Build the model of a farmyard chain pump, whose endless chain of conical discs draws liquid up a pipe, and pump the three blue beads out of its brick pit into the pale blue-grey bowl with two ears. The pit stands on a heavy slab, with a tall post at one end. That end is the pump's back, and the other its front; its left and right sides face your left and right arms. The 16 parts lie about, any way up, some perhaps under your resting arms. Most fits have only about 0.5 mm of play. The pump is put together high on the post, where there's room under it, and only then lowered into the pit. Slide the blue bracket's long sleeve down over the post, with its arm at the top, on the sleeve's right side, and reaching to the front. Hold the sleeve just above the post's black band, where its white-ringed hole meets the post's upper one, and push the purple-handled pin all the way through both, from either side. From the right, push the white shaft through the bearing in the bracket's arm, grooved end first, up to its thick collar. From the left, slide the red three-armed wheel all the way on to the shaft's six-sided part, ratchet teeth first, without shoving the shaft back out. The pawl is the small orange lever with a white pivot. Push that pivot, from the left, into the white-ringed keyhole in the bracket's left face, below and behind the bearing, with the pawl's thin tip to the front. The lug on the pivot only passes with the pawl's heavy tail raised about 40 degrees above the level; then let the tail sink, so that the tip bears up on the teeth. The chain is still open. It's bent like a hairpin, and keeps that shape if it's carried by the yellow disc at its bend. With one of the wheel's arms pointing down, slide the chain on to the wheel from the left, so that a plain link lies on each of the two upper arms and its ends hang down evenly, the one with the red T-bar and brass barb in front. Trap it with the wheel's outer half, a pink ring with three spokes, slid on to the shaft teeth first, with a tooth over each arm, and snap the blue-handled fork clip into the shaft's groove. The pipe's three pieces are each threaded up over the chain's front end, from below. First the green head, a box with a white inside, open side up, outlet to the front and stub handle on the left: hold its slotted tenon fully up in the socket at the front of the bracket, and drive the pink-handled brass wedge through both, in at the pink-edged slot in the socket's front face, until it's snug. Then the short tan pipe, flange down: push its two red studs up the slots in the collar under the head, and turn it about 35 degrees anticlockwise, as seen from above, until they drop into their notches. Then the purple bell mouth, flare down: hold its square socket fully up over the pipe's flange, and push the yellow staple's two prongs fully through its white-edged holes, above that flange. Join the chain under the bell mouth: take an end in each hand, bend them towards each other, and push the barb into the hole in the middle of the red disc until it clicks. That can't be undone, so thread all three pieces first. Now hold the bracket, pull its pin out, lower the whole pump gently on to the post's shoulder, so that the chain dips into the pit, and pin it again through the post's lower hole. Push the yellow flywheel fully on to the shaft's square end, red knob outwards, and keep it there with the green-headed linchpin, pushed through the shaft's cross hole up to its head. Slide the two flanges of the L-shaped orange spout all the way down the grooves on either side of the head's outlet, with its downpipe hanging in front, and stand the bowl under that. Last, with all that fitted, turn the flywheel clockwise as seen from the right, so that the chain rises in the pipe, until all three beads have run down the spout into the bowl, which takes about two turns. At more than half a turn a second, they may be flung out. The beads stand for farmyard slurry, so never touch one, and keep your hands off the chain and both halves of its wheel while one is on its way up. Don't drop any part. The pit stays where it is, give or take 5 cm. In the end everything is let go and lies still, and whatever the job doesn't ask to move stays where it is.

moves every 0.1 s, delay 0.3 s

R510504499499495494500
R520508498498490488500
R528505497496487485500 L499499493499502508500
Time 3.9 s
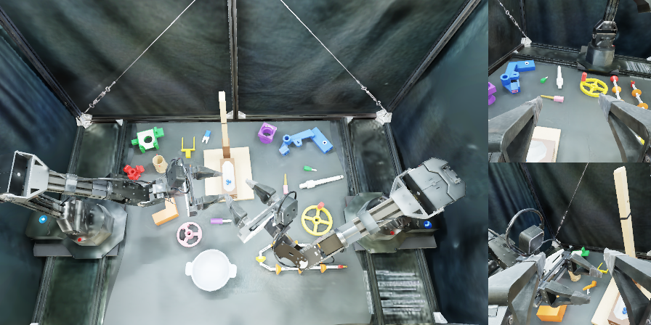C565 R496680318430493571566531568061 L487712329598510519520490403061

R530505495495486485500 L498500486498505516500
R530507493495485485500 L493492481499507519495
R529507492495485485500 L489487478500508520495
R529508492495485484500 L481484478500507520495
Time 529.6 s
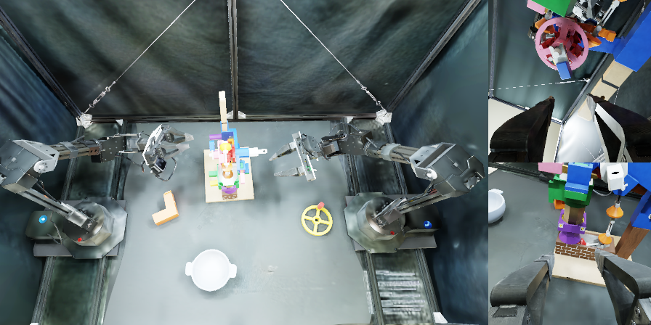C565 R524721348410534473468491594040 L462694360599485492513537592034

R526513474507496478500 L501486495524503500500
R526514474507496478500 L501486496524503500500
R526514474508496478500 L501486496524503499500
R527516473507496478495 L500486497524502499500
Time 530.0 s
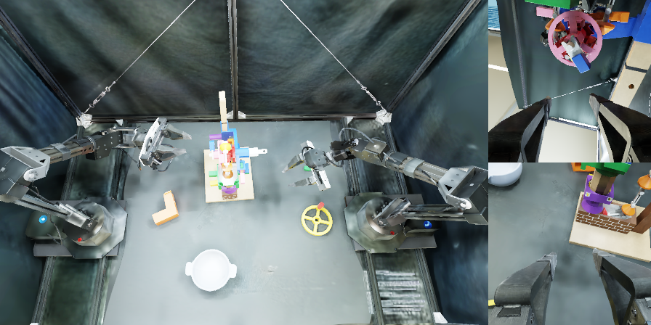C565 R535724340423558474463493593037 L462689355598490483518509598041

R526517474508495478495 L500486498524502499500
R526518475507495478500 L500487499524501500500
R526518474507495478500 L500487499524501500500
R527520475507495478500 L500487499525502499500
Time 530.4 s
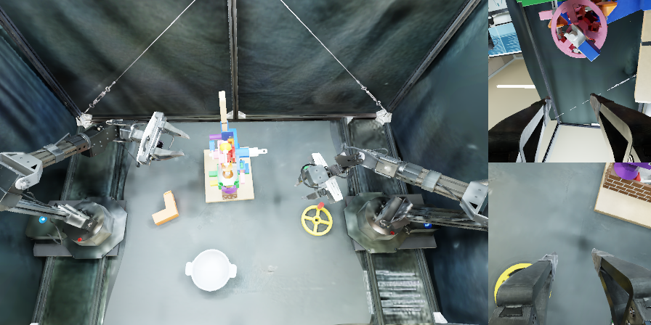C565 R544728331439576477460496591035 L461685352597496477523485596042

R526519475508495478500 L499487500525502499500
R526521475508495478495 L499487501524501499500
R526521475508494478495 L499487502524501499500
R516516484505495485500 L500490503517500499500
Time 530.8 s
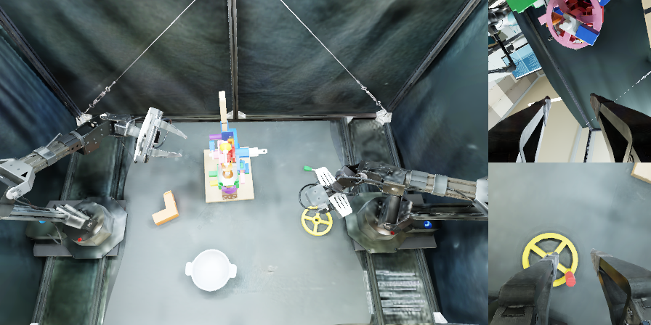C565 R555734322462591482456500590033 L460681348596504473526459587042

R516517484505496485500 L500490504516500499500
R519520482505498483500 L499488503520501499500
R515516483504496486500 L500489505516500499500
R510523489503496490500 L499490505517500499500
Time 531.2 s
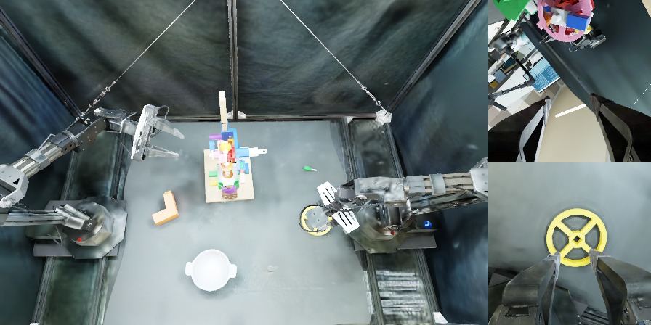C565 R565740314486598489452503588029 L459678346595512472529437572042

R507533492503498492500 L499489505520500499500
R504528494502498495500 L500490505516500499500
R501515496501498498500 L499488505517500499500
R499507498 L498487505520501499500
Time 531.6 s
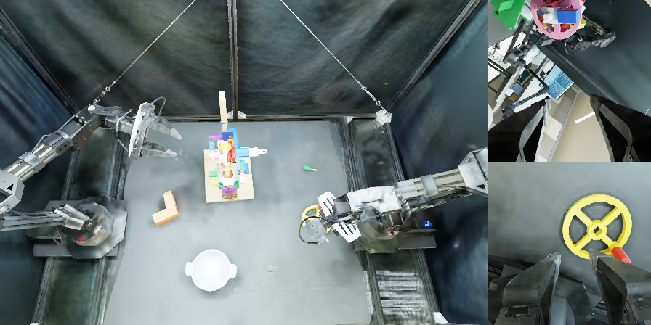C565 R571746310501600493451506587028 L458676344595518473531425558042

R499504498 L497485506524501499500
R498503498 L496485507525500499500
R499503498 L496484507526500499500
R498503498 L496483508526500499500
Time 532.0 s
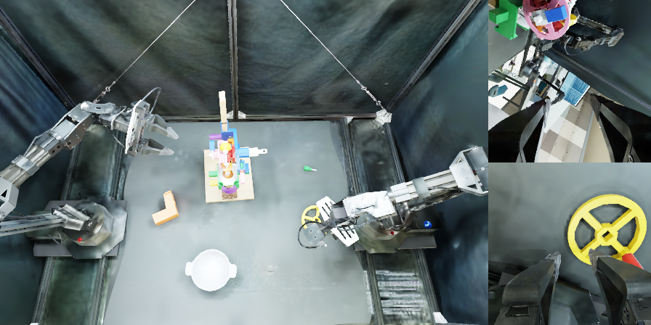C565 R572751309503600494451507587028 L456674343594523475532416544042

R498502499 L495482508525500499500
R498501499 L495482508525500499500
L494482509525500500500
R498499500 L494481509526500500500
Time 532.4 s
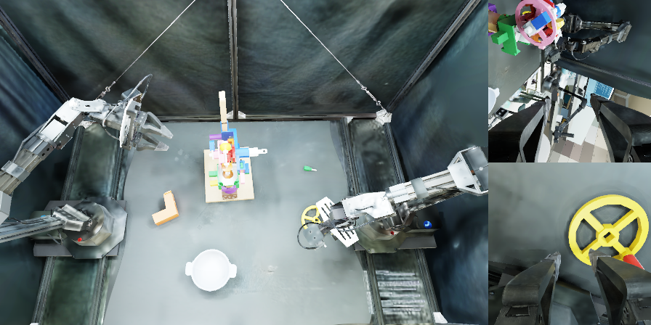C565 R572752308504600494451507587028 L453670343593532482534407514042

L493480509526499500500
L493479509526499500500
L493479510524499500500
L494481509521499500500
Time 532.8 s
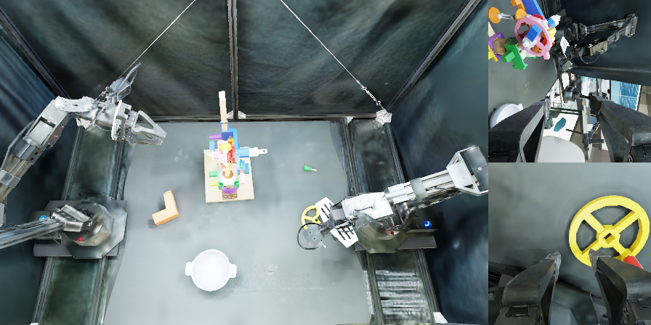C565 R572752308505600495450507587028 L450666342592538491536408486042

L496483509518499500500
L497485509514499499500
L498486508512499499500
L499486509512499499500
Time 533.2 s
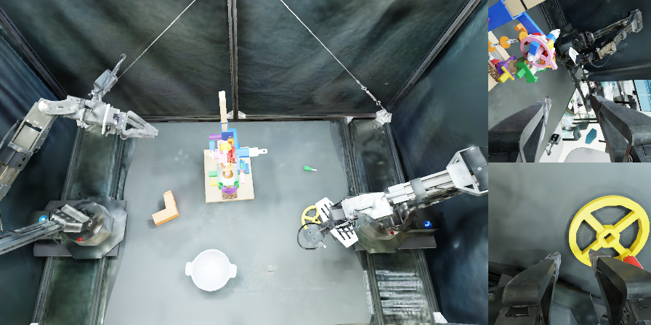C565 R572752308505600495450507587028 L447662343591541501538415463042

L499486509512499499500
L499487508511499500500
L500489508508499499500
L502491507505500499500
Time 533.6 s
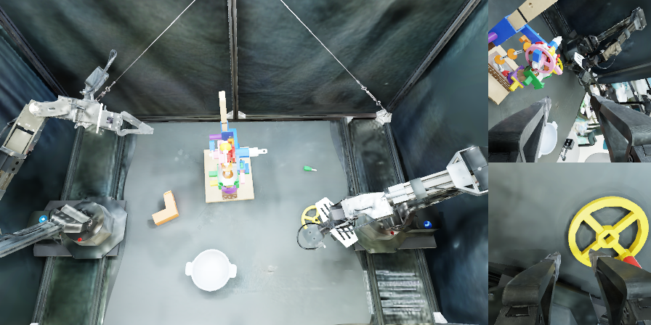C565 R572752308504600495450507587028 L445660343591542506539421453042

L503493507504500499500
L504493508503499499500
L504494507
L504493507
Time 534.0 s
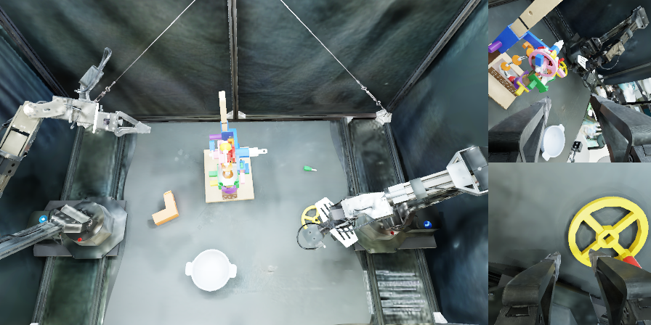C565 R572752308504600495450507587028 L444659343590542509540425448042

L504496506
L503499504
L502499502
hold
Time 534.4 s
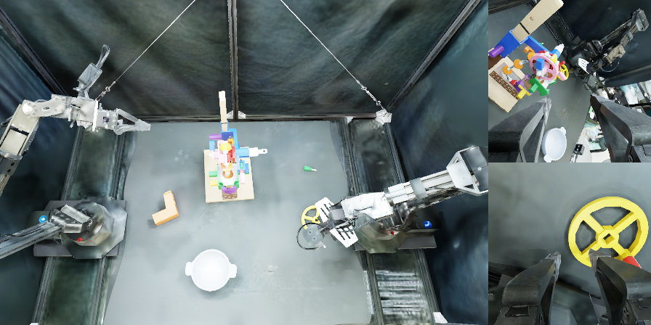C565 R572752308504600495450507587028 L444658344590541511540426446042

hold
hold
hold
hold
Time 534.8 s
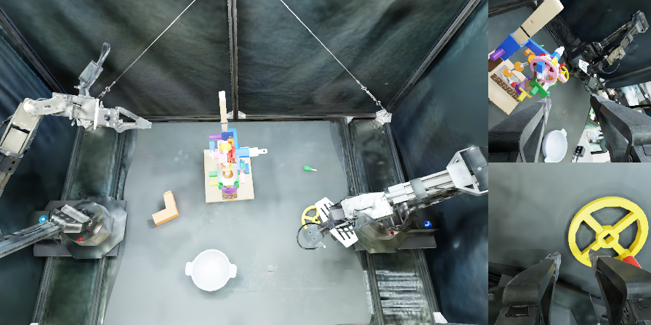C565 R572752308504600495450507587028 L444657345590541512540426446042

R500509500
R501516500
R503520500
R506517501
R506515500
R506514501
R507514501
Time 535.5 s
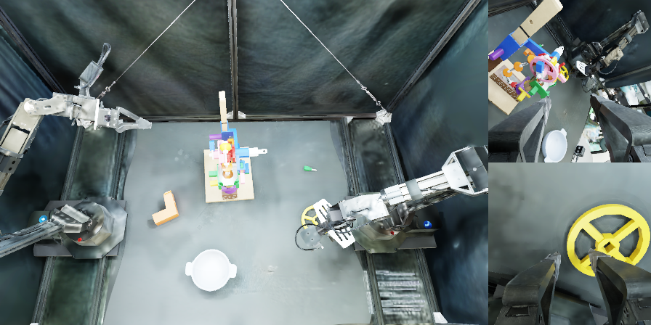C565 R571755308503600494450506587028 L444657345591541511540426446042

R507513501
R507512501
R507511501
R507511501
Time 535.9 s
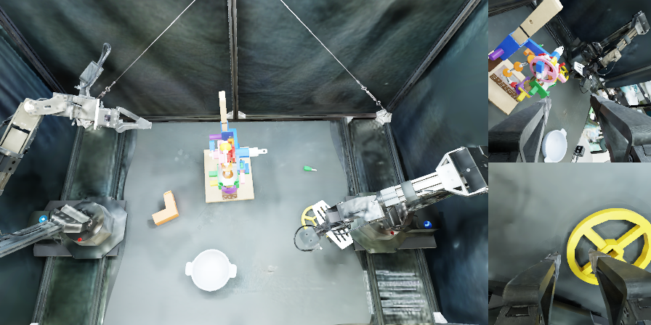C565 R570759308502600494450506587028 L444657345591541511540426446042

R508509501
R508507501
R508505501
R508504501
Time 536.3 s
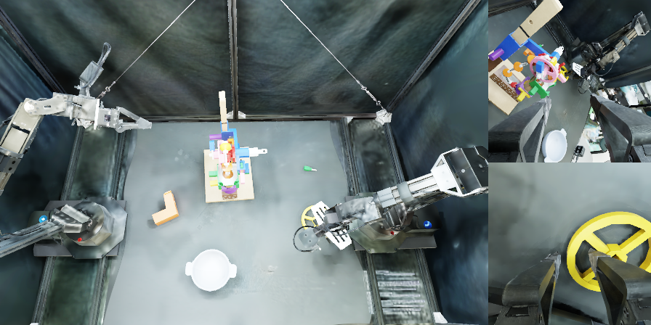C565 R570761308502600494450506587028 L444657345591541511540426446042

R507504501
R508504501
R506503500
R503502500
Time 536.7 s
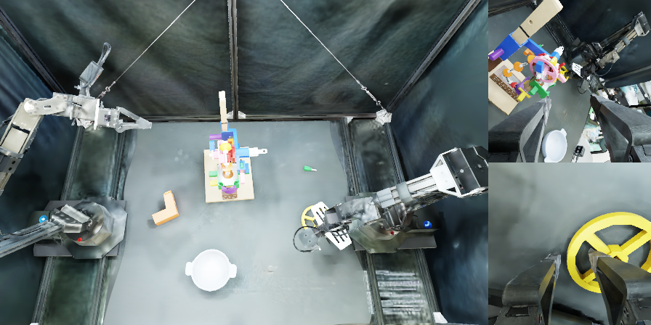C565 R571762308503600494450506587028 L444657345591541511540426446042

R502501500
hold
R501501500500500499472
R500500500500500499472
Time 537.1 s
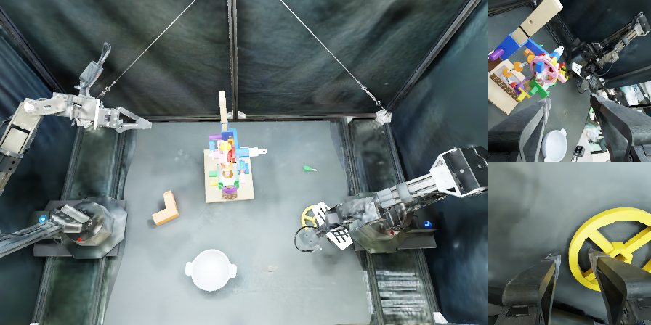C565 R572762308504600494450507587028 L444657345591541511540426446042

R502501499500500499485
R502501499500500499492
R501501499500500500492
R502501499500500499492
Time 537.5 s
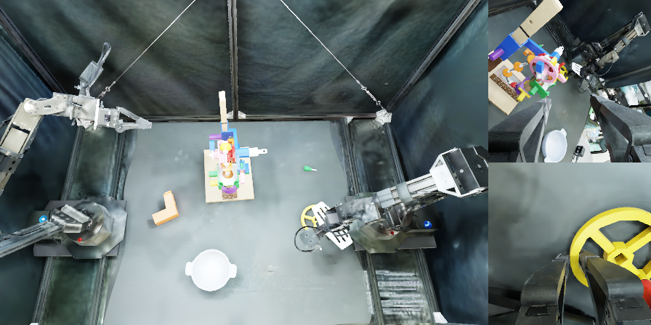C565 R572762309504600495450506586008 L444657345591541511540426446042

R501497499
R502494499
R501483499
R498472499
R495464498
R494462498
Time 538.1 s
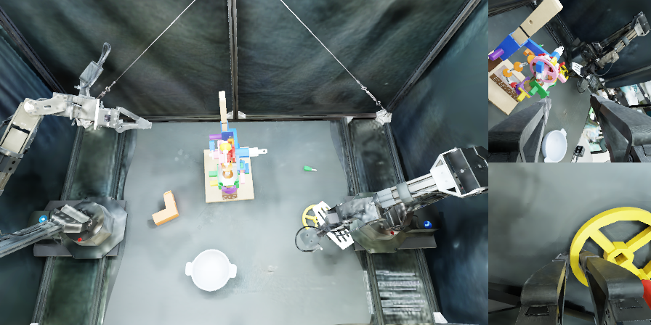C565 R573762309506600495450507586008 L444657345591541511540426446042

R494473498
R494485498
R494493498
R494494498
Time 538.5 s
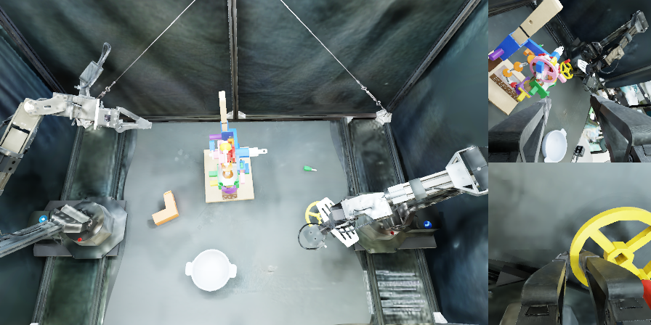C565 R574753309507600495450507586008 L444657345591541511540426446042

R494495498
R494495498
R495496498
R497497498
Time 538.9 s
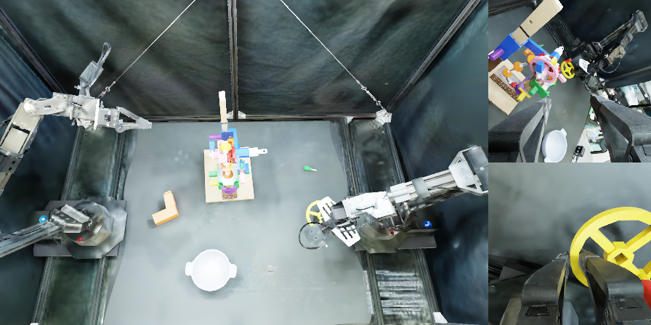C565 R574750309507600495450507586008 L444657345591541511540426446042

R498499499
hold
hold
hold
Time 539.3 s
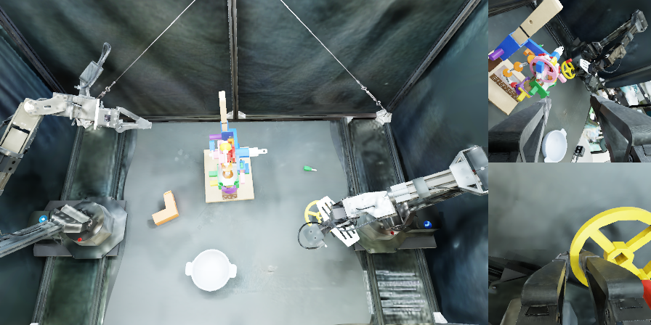C565 R572749309505600495450507586008 L444657345591541511540426446042

R493492506496503507492
R486484512493506513492
R483479518491510517492
R482479518490511518492
R484479517490510518492
R484480517490510518492
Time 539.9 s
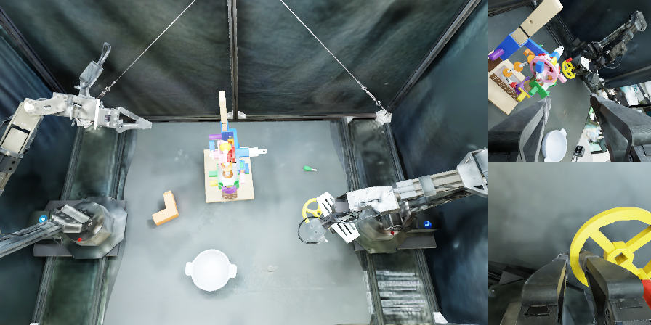C565 R569745310495599489452507588008 L444657345591541511540426446042

R485481517490510517492
R484481517489511517492
R484481516489511517492
R483480516489511518492
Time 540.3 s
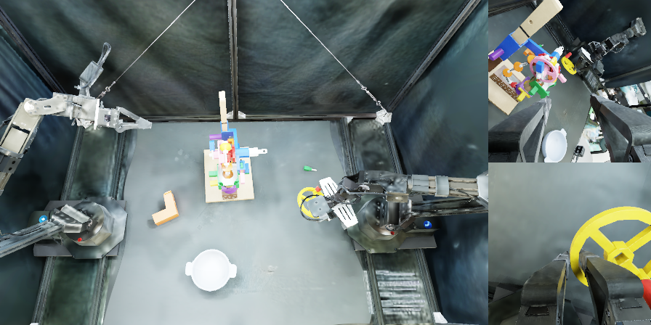C565 R561737316471593479460508591008 L444657345591541511540426446042

R483479516488510518492
R483480515488510518492
R483480516487510518492
R482480515487510518492
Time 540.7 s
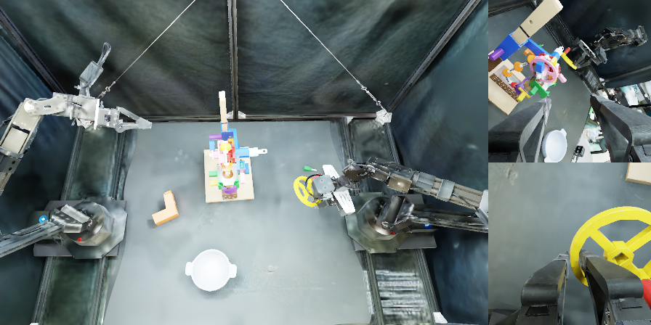C565 R554729322448581473468511594008 L444657345591541511540426446042

R483480516487510518492
R483480516487510518492
R483481516487510518492
R483480516487510518492
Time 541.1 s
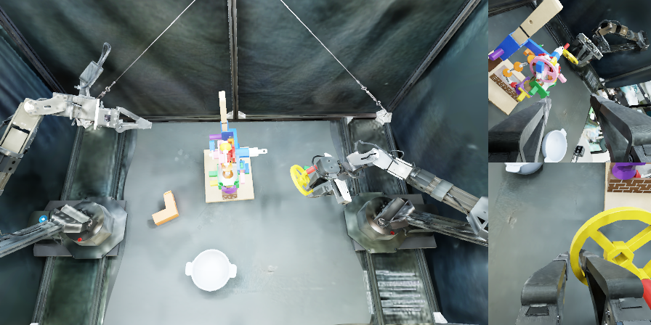C565 R547720328429564471476516596008 L444657345591541511540426446042

R483480516487509518492
R483479517487509519492
R484479518488509519492
R484479518487510519492
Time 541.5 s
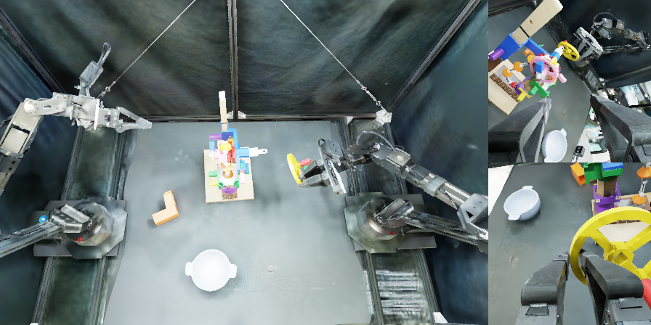C565 R540712333414543472481524595008 L444657345591541511540426446042

R484479518487510519492
R484479518488510519492
R483485511490507515492
R484491506493504510492
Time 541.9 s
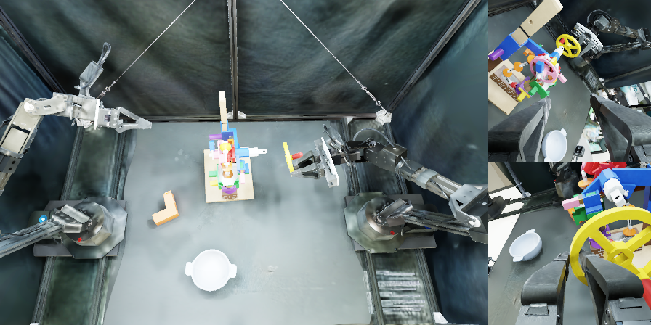C565 R533703340404519478485533593008 L444657345591541511540426446042

R486495503495503506492
R490497503497502504492
R492498502498501503492
R492498502
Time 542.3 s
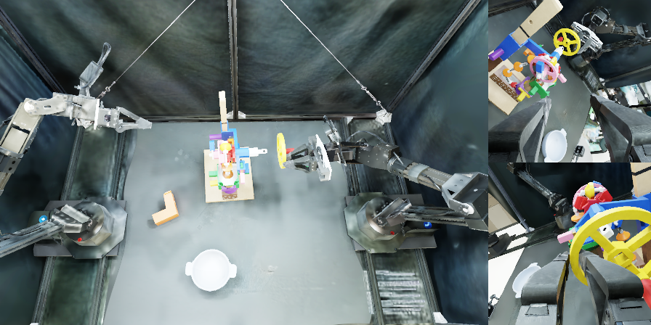C565 R527698343401502485487540591008 L444657345591541511540426446042

R491498501
R491498499
R491499500
R493499500
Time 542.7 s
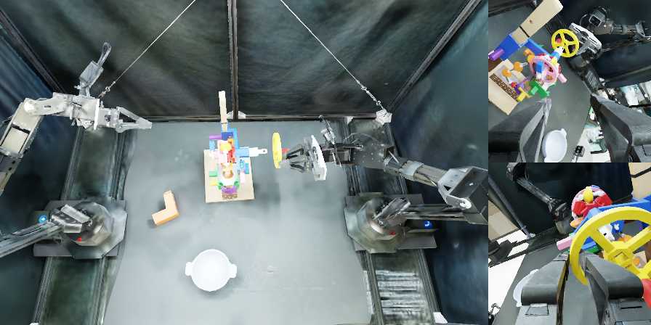C565 R524698344401499486487542590008 L444657345591541511540426446042

R496499500
R498497500
R499498500
hold
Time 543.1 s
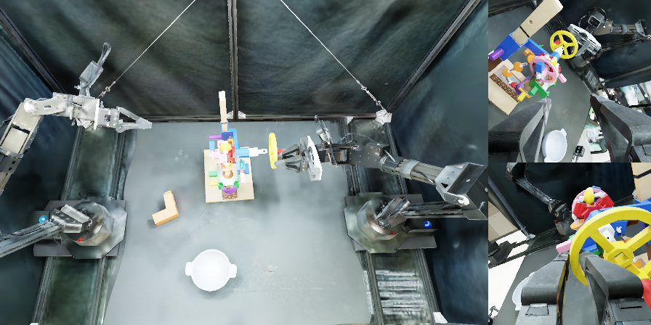C565 R521698344401499486487542590008 L444657345591541511540426446042

R500498500
hold
hold
hold
hold
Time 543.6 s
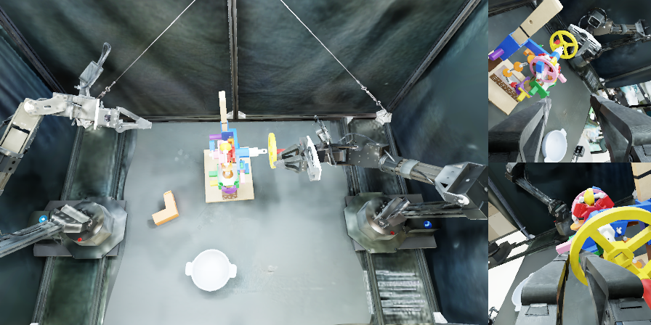C565 R521698344401499486487542590008 L444657345591541511540426446042

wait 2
R499499500499500500492
R498499501497501500492
R497499500
R495499500
R496500499
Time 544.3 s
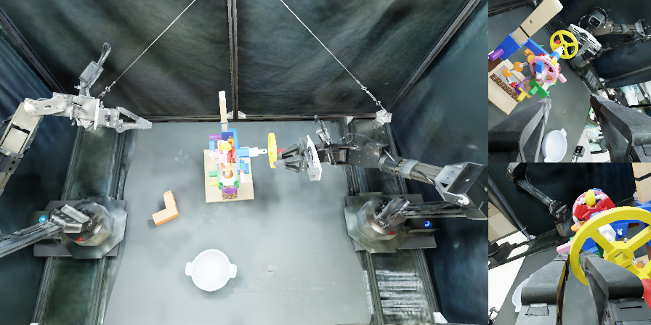C565 R521697344401498486487542590008 L444657345591541511540426446042

R498500500
hold
hold
hold
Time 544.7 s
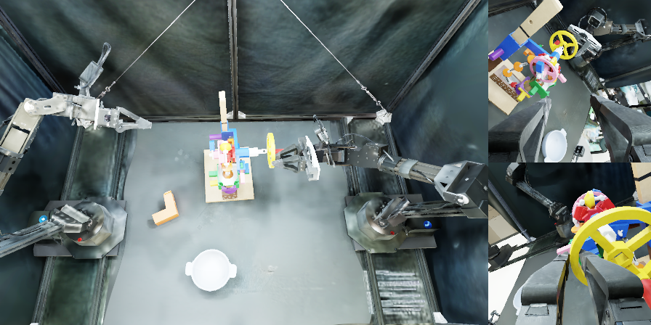C565 R520697344401498487487544589008 L444657345591541511540426446042

hold
R498500499
R497499499
R496500499
R496500499
R496500499
R496500499
R495500500500499500492
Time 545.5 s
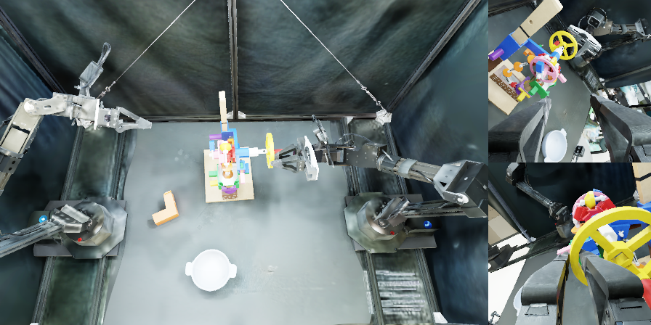C565 R519697343401498487487544589008 L444657345591541511540426446042

R494500500
R492500499
R492500499
R493500499
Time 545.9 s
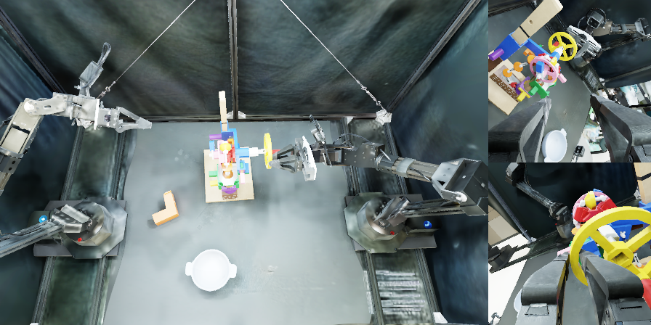C565 R517697343401498486487545588008 L444657345591541511540426446042

R493500499
R492500499
R494500499
R495500499
